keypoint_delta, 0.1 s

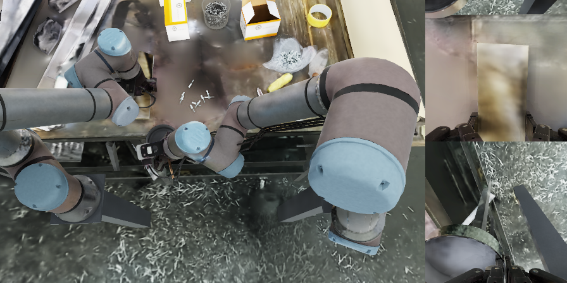R -198 900 283, -48 87 13, -27 0 -96, 4. L -272 911 521, 0 100 7, -100 0 0, 62. Camera 951, -2 94 34, 100 2 0

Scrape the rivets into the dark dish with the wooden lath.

R592519471498499495500499504 L548501441540500498459500501
